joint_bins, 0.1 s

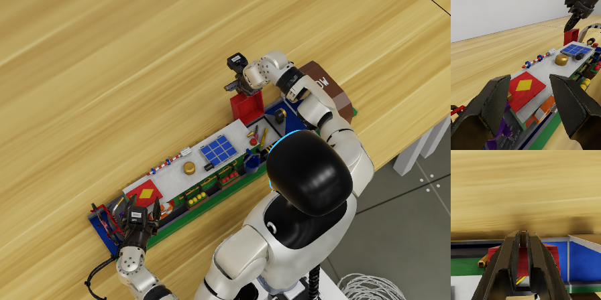R joints -60 -30 22 47 68 68 -28, 404 -185 124, 44 -2 -90, -5 -100 0, 8. L joints 11 48 -5 5 -39 -10 -45, 289 176 152, 70 -69 -19, -71 -71 -1, 45. Camera -308 417 1554, 37 -29 -88, -62 -79 0

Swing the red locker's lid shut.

141 129 111 105 149 138 96 11 128 128 128 128 128 128 128 144
